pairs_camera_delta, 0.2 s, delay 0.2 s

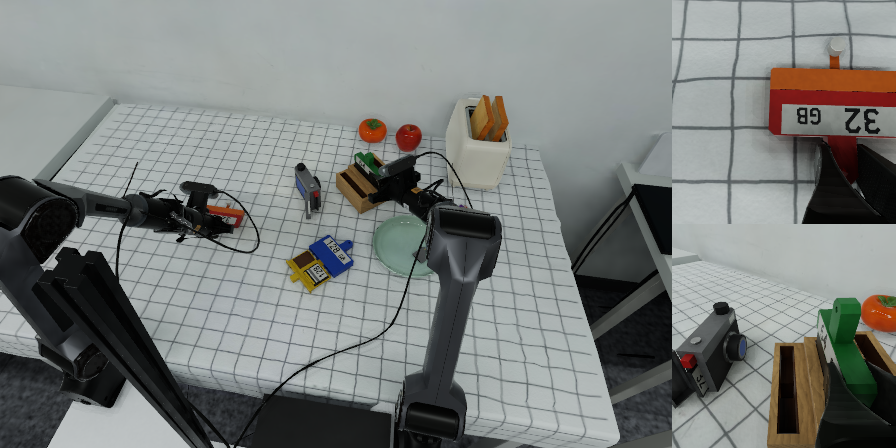R 103 -123 954, -53 -48 70, 84 -43 34, 18. L -302 9 950, 10 12 99, 98 16 -11, 20. Camera 766, 1 -62 -78

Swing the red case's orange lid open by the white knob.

R: position x=+0 y=+9 z=+12 rotation rx=-0.2 ry=+0.1 rz=+0.0 grip=-18 | L: position x=+0 y=+0 z=+0 grip=-20
